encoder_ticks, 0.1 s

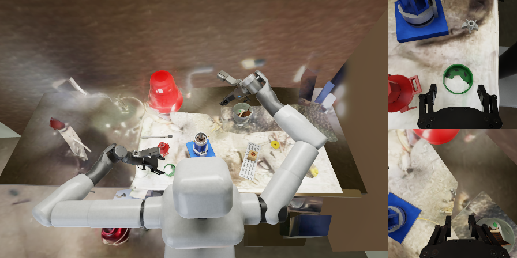R joints 109 38 -103 -72 74 59 31, 586 -149 248, 36 34 -87, 75 -66 5, 29. L joints -88 88 111 -117 -43 7 -52, 289 190 81, 4 -71 -70, -100 -7 0, 72. Camera -124 25 1135, 52 -1 -86, -3 -100 -1
3288,2478,878,1228,2889,2716,2403,29,1051,3052,3314,716,1554,2122,1461,72

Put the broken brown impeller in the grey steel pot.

3358,2470,827,1097,3019,2696,2311,29,1051,3052,3314,716,1554,2122,1461,72
